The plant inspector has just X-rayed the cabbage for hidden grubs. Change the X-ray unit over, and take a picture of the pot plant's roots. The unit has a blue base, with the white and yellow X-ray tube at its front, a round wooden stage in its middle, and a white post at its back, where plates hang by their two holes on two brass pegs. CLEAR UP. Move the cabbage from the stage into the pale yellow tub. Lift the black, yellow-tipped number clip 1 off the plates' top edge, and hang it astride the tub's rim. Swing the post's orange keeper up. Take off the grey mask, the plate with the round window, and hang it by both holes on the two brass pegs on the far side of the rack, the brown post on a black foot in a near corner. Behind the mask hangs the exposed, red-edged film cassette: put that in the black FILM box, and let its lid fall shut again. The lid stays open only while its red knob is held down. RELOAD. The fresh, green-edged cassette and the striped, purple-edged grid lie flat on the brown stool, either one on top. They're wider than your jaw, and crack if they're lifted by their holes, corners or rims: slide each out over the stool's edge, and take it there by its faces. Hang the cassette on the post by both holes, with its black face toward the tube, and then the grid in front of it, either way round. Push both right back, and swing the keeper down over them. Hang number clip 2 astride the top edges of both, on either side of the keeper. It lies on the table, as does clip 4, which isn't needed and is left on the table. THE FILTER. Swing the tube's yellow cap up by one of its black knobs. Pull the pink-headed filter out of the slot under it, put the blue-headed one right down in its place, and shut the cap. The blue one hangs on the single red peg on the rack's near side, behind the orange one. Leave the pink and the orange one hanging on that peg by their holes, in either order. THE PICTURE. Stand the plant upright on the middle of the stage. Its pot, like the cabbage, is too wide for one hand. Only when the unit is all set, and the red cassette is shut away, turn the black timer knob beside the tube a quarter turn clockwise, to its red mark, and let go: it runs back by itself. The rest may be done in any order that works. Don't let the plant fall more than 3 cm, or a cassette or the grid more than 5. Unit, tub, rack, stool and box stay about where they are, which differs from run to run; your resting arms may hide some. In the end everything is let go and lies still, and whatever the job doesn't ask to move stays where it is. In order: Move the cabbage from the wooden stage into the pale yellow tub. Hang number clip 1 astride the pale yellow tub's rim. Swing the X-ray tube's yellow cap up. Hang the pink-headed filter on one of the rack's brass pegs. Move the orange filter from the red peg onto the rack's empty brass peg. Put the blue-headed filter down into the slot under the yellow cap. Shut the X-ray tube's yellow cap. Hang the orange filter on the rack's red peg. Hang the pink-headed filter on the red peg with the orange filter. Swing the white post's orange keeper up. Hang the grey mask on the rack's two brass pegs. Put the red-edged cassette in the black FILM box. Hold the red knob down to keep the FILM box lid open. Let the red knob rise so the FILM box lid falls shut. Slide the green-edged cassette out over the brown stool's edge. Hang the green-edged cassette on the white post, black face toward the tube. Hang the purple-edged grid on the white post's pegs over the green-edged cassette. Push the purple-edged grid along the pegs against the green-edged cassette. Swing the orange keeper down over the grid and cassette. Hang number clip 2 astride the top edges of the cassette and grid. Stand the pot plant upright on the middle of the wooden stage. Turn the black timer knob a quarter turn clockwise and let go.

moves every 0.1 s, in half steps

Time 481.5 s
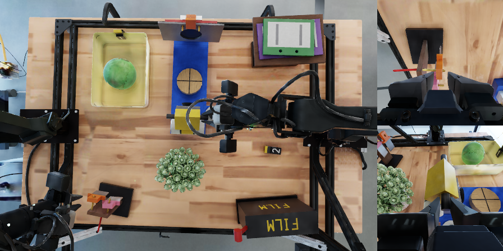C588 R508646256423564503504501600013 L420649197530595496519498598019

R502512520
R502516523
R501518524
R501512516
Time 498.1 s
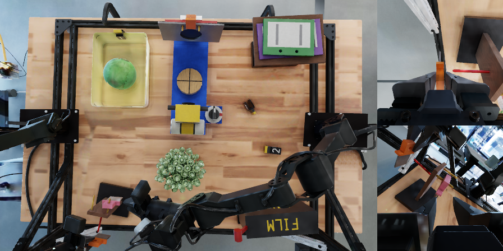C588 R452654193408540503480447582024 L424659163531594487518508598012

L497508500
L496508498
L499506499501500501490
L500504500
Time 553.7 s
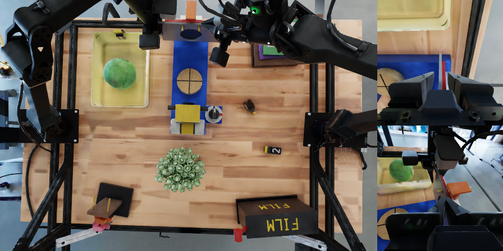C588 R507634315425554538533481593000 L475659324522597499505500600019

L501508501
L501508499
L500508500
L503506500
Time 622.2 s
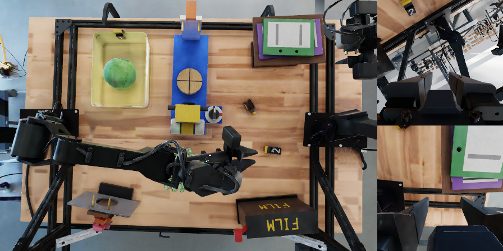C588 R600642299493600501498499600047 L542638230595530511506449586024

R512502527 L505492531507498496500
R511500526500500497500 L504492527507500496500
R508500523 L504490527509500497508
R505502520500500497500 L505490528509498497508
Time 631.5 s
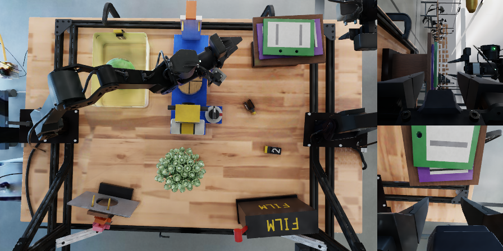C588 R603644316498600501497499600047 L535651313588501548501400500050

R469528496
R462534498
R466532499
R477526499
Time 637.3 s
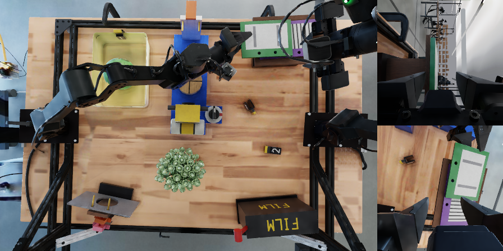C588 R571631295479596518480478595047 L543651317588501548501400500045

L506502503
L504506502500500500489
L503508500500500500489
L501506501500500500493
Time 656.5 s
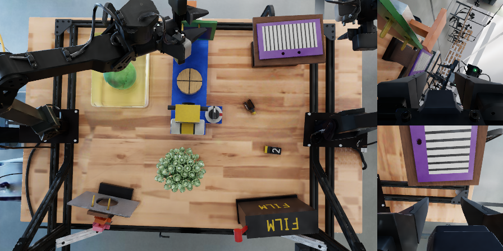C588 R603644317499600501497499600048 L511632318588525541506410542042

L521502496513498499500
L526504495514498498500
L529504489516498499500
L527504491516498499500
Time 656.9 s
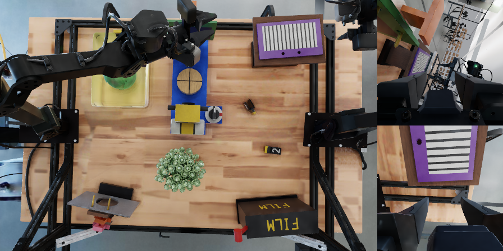C588 R603644317499600501497499600048 L516632316588520544505406533042

L526502492516498499500
L517502495510498499500
L517506495510498499507
L521514493510500499507
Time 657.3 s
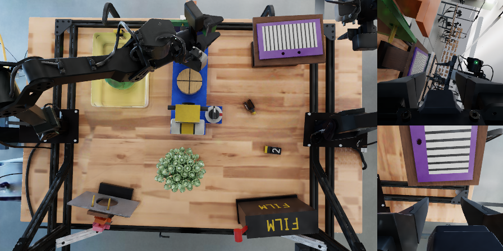C588 R603644317499600501497499600048 L520633315588516546504403526046

L524516494513498499500
L524512491513498499500
L524512491514498498500
L524512491514498498500
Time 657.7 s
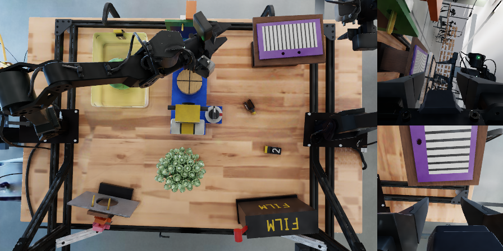C588 R603644317499600501497499600048 L525636313588510547503401516048

L516512496508498500500
L514512498506498500500
L514518498507500499500
L517524498510500499500
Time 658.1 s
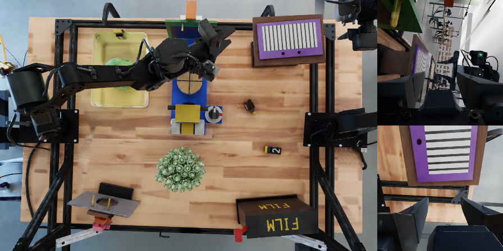C588 R603644317499600501497499600048 L528639312587507548502401511048

L516524496508500500500
L516522496507500499500
L514520498507498499500
L513520499506498500500
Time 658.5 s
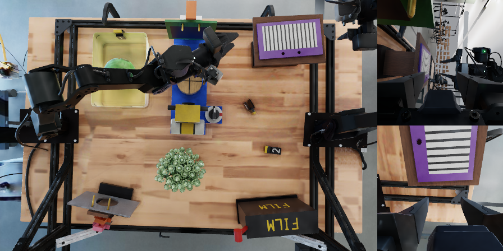C588 R603644317499600501497499600048 L531643311587504549501400506048

L513516499506500500500
L507510499
L504510502
L506512500
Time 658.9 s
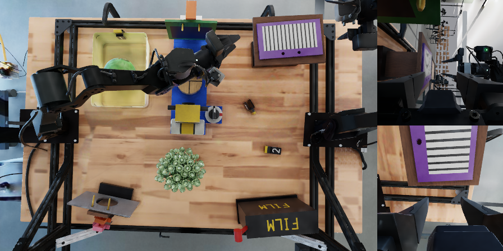C588 R603644317499600501497499600048 L533645311587503549501400503048

L506512503503500500500
L504514502
L503512503
L504512502503500500500
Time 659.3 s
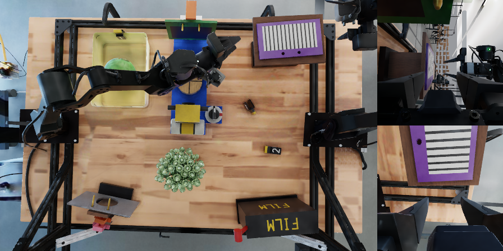C588 R603644317499600501497499600048 L533647311587502549501400502048

L503508503
L503508503
L503508503
L503506500
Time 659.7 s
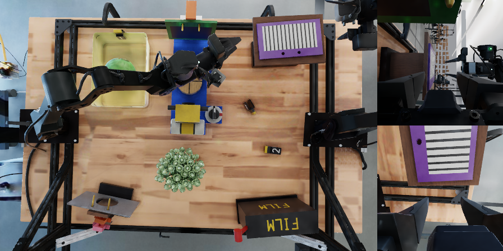C588 R603644317499600501497499600048 L534649311587502549501400501048

L501506501
L501506501501502501500
L501508501
L501508504
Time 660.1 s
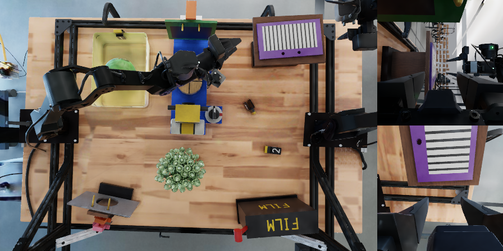C588 R603644317499600501497499600048 L534650311588502548502400501048

L501508504
L501508501501500499500
L501508501
L501508504
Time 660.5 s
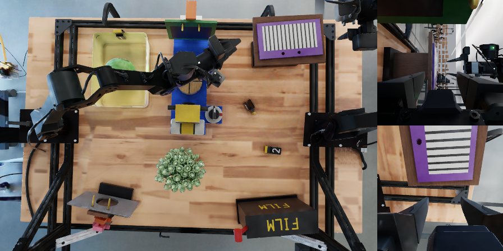C588 R603644317499600501497499600048 L535652312588501548501400500048

L501506504
L499504501
hold
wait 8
R496522501
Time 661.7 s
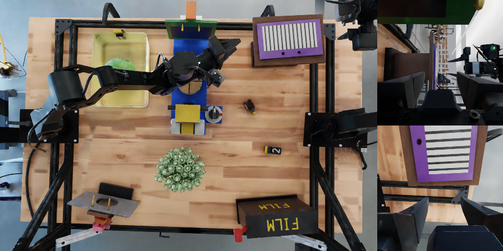C588 R603645317499600501497499600048 L535652312588501548501400500048

R490544504
R490546504
R493536504
R497528503
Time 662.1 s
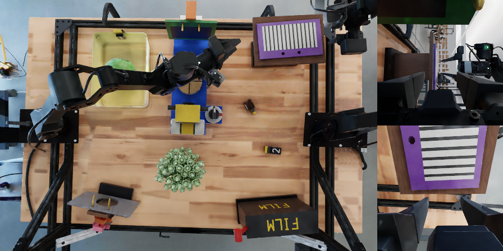C588 R602653317499600501497499600048 L535652312588501548501400500048

R499528501
R487518501
R476506498
R469498499
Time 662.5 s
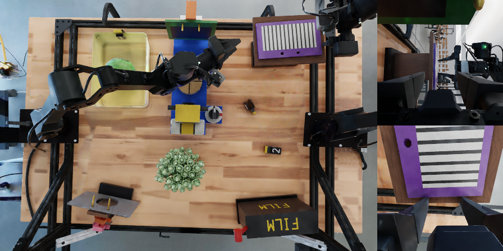C588 R598656317499600501497499600048 L535652312588501548501400500048

R469500499
R470500501
R470500501
R470498501
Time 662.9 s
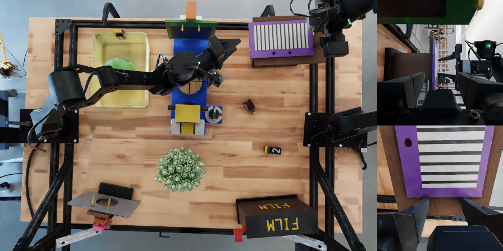C588 R592656317499600501497499600048 L535652312588501548501400500048

R469498499
R470500498
R470500501
R487468501
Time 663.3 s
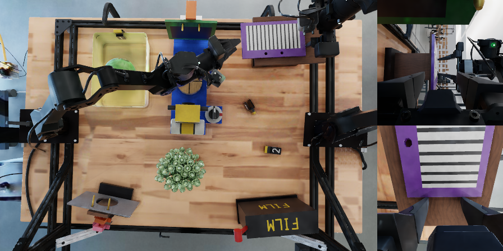C588 R587655317499600501497499600048 L535652312588501548501400500048

R501434499
R489422480504494510500
R466428464507486516500
R450450453509482519500
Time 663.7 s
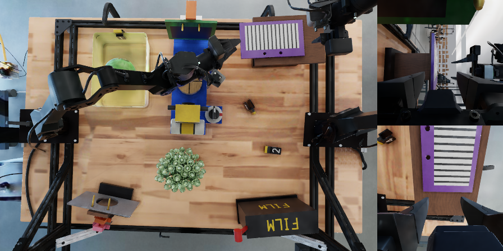C588 R583641312493600503492496600048 L535652312588501548501400500048

R450466448508482520500
R456478454508484520500
R474486472505490511500
R481490477504490507500
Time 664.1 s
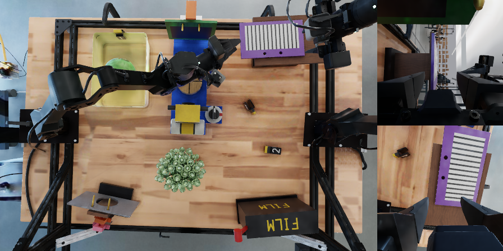C588 R576637305482598507483490598048 L535652312588501548501400500048

R481490474504490510500
R478490471504490510500
R484490477503492509500
R488492481501494507500
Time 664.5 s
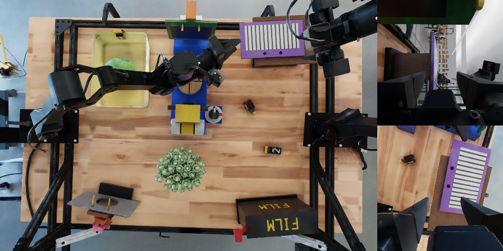C588 R572635300475597507478487597048 L535652312588501548501400500048

R492496488
R493498490500498503500
R495496491503496503500
R495496491
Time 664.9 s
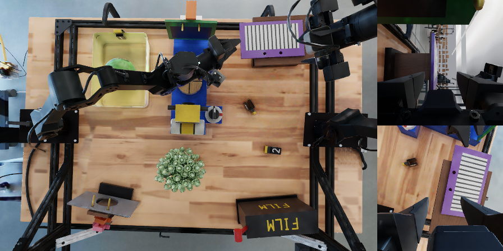C588 R571634298473596508476486596048 L535652312588501548501400500048

R495498491500496503500
R495496491
R495496491501496504500
R496496493
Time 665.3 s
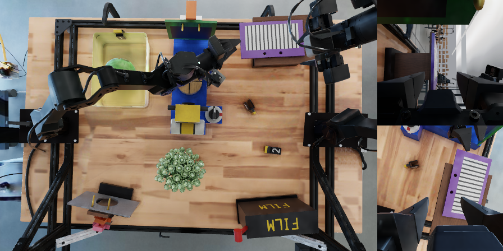C588 R570634296471595507474485595048 L535652312588501548501400500048

R497498497
hold
hold
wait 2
L510498504
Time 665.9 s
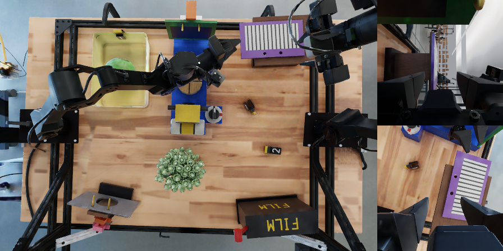C588 R570634296470595508474484595048 L535652312588501548501400500048

L518500510
L521496510
L517498512
L515498510
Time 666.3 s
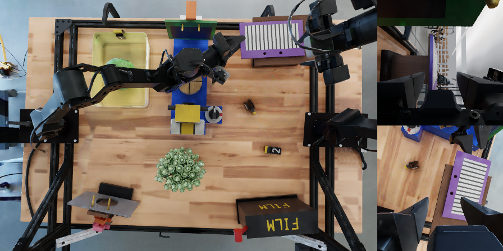C588 R570634296470595508474484595048 L538652314588501548501400500048

L514498509
L510500504
L508500506
L510502507
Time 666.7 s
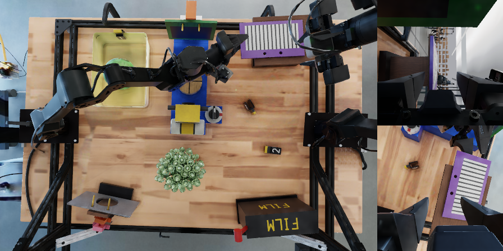C588 R570634296470595508474484595048 L540652315588501548501400500048

L510502507503500500500
L510502504
L507502504
L507498504
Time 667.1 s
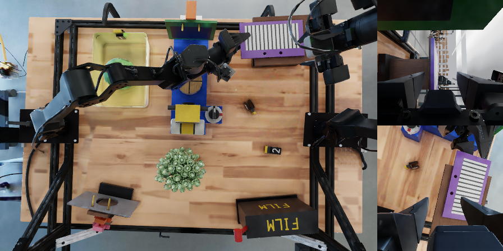C588 R570634296470595508474484595048 L542653317588501548501400499048

L508500503
L506500503
L504504502499500499486
L506506500499500499486
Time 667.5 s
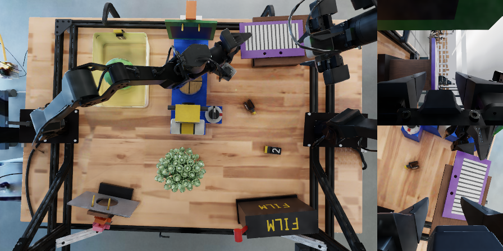C588 R570634296470595508474484595048 L543653317588501548501400499040

L503508503500500500491
L503504503
L503506500
L503506500
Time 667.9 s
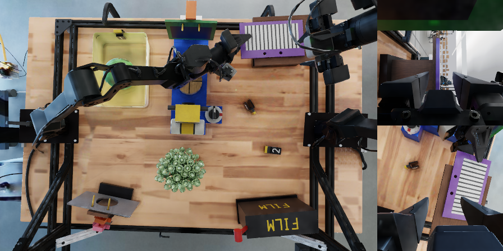C588 R570634296470595508474484595048 L543655317588501548501400499035

L504508502
L503504500500500500466
L500502500500500500466
L500498500500500500478
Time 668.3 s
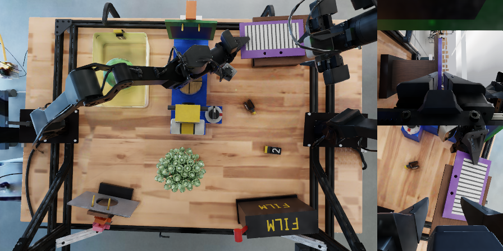C588 R570634296470595508474484595048 L544655317588500548501400499005

hold
hold
hold
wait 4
L497490497
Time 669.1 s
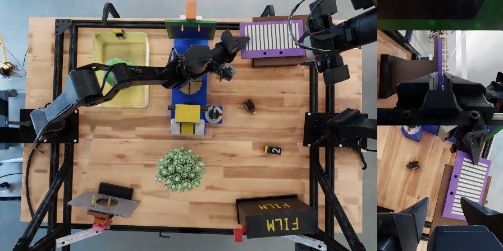C588 R570634296470595508474484595048 L544655317588501548501400499005

L493480496
L486478494
L482476490
L479480487
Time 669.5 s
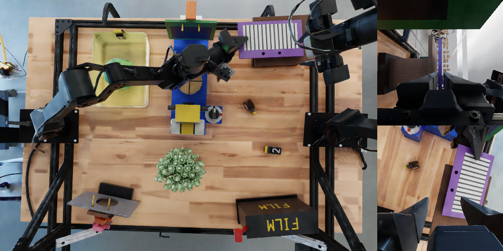C588 R570634296470595508474484595048 L541652316588502548502400499005

L478480485
L478482488
L479482487499502499496
L479486484494502500496
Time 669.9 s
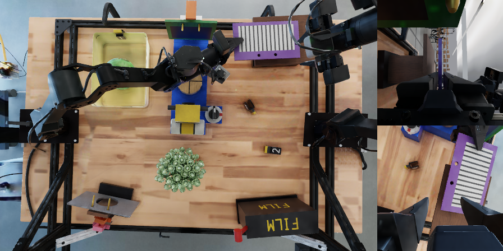C588 R570634296470595508474484595048 L537649313588502548502400500005

L479486481492502500496
L479484481492502500496
L478488482492502500496
L482488484494502500496
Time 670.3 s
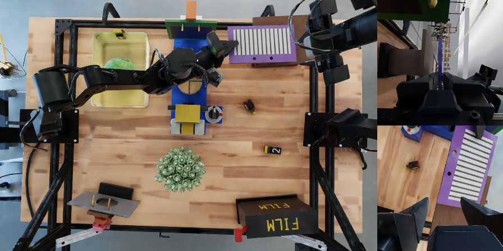C588 R570634296470595508474484595048 L533646310588505546502400505005

L481492485492502500496
L479492484489504500496
L475494485486504500496
L474492484484504498496
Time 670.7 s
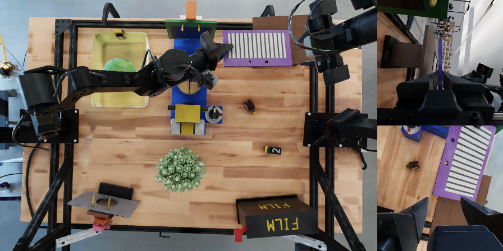C588 R570634296470595508474484595048 L528645307589508544503401513005

L472494485484504501496
L482494490489502500496
L482496492489502500496
L475496494487502498496
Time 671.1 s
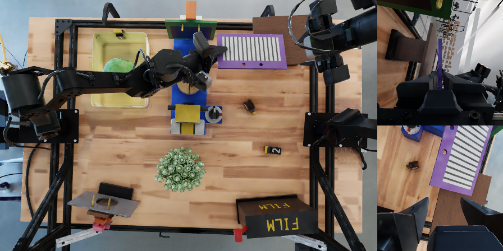C588 R570634296470595508474484595048 L524645305590512542503402522005

L469494494484502498496
L470496492483504500496
L475498494486502500496
L473496495486502500496
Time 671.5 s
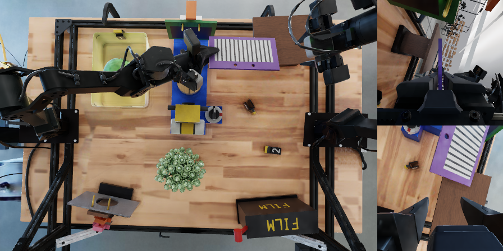C588 R570634296470595508474484595048 L518644303591516539503405532005

L470498498483502500496
L470498498482502498496
L470500498482502498496
L477498499486502500496
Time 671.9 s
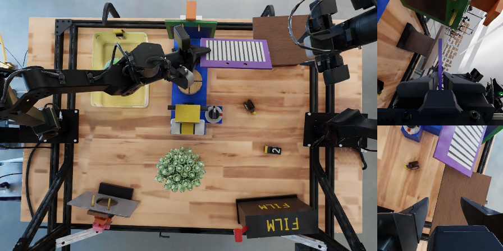C588 R570634296470595508474484595048 L513644303591520536503410543005

R491500503501496501500 L477498502486502500496
R481500507504492502500 L474502502483500500496
R477498508504490502500 L470500503482500498496
R477498508504490502500 L469502502482502498496
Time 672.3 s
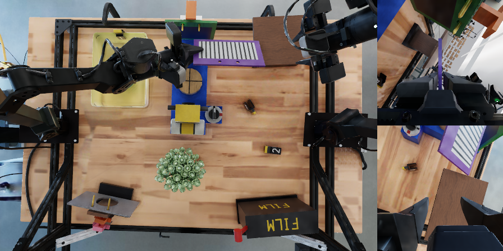C588 R566634297469595508470482594048 L507645304591524534503415553005

R487500507504494502500 L482500501489502500496
R484500507504494502500 L486500502489500500496
R476500506506490503500 L483500502487500498496
R472498508506488503500 L479502507486500500496
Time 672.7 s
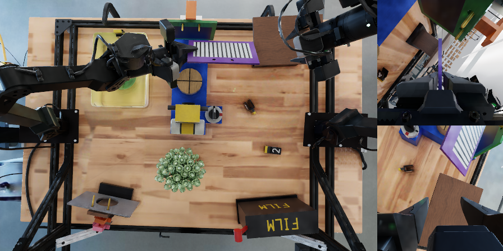C588 R562634299467594509464478591048 L504645304591527531503420560005

R472500508506488503500 L479504504486500500496
R472498508506488503500 L479502504486500500496
R479498507504490502500 L486500502489500500496
R477498505504490502500 L487502504489500500496
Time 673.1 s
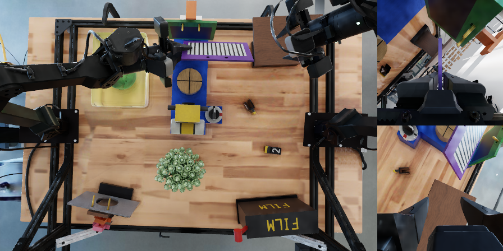C588 R557633300464593510458474587048 L500646305591530529503426567005

R474500505506490503500 L484502504487500498496
R470500503507488504500 L483504502486500500496
R470500503506488503500 L483504505486500500496
R470498506506488503500 L483502505486500500496
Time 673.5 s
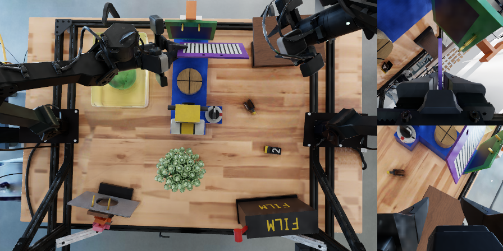C588 R552633301461592511452470582048 L497647306591532527502433574005

R477498505506492503500 L486502502489500500496
R477498502506492503500 L486506505486500500496
R473500501506490503500 L483506505483502500496
R470500503506488503500 L480508508480500499496
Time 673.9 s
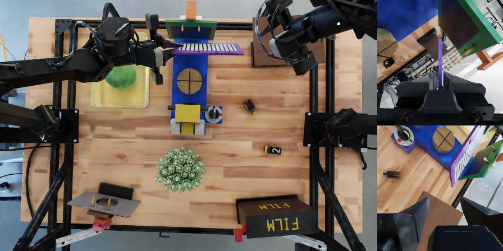C588 R547633302459590512447466578048 L494648307591535523502441581005

R470500503506488503500 L480508508482500501496
R483498502504494502500 L490504504489500500496
R486498500503496503500 L487506507486500500496
R483500500503494503500 L483510508477502499496
